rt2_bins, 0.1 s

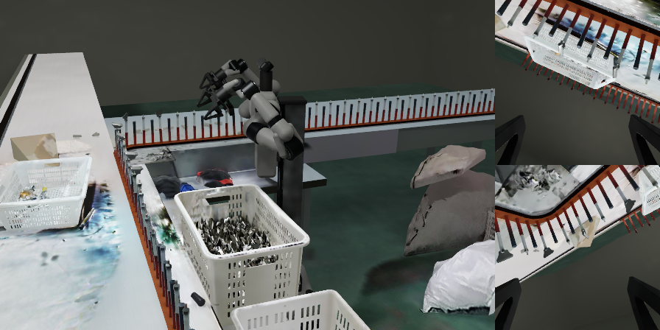R 321 -248 564, 78 0 -62, 30 88 37, 89. L 322 250 565, 78 1 -62, -31 87 -38, 90. Base. Camera 278 2209 1039, -7 -94 -34, -100 7 0

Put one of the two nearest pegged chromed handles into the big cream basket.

0 128 128 128 128 128 128 3 134 131 124 130 130 130 1 128 128 128
